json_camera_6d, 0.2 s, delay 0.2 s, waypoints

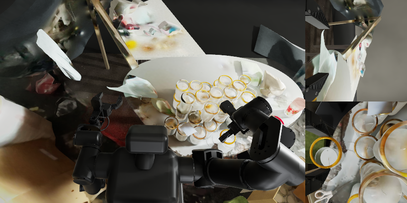R 409 195 1003, -1 54 84, 88 -41 26, 84. L -252 -52 1145, 17 -66 73, 98 15 -9, 108. Camera 1103, 1 -53 -85
{"right": {"position": [0.409, 0.195, 1.003], "rotation": [-0.483, -0.740, 0.468, 0.875, -0.405, 0.264], "gripper": 0.084}, "left": {"position": [-0.252, -0.052, 1.145], "rotation": [0.050, -0.735, -0.676, 0.985, 0.148, -0.089], "gripper": 0.108}}

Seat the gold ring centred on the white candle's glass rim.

{"right": {"position": [0.429, 0.205, 1.011], "rotation": [-0.292, -0.809, 0.510, 0.956, -0.240, 0.166], "gripper": 0.071}, "left": {"position": [-0.252, -0.052, 1.145], "rotation": [0.050, -0.735, -0.676, 0.985, 0.148, -0.089], "gripper": 0.108}}
